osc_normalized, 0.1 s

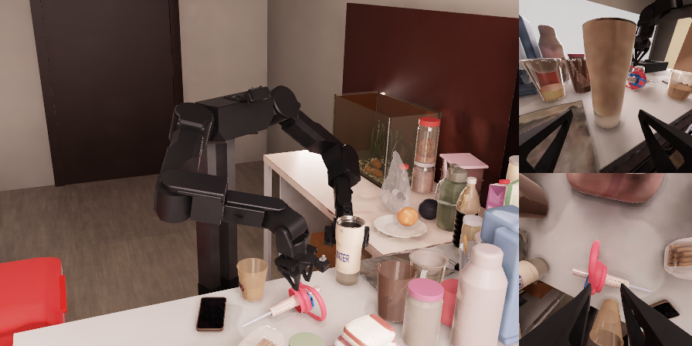R 607 -258 133, 8 19 -98, -4 -98 -19, 43. L 527 86 85, 62 -78 0, -78 -62 0, 99. Base. Camera 1376 -1250 896, -64 69 -34, 73 68 0

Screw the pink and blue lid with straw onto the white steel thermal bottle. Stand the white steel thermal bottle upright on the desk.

[0.005, 0.002, 0.008, 0.008, 0.016, -0.036, 0.15, 0.000, 0.000, 0.000, 0.000, 0.000, 0.000, -1.00, 0.000, 0.000, 0.000]
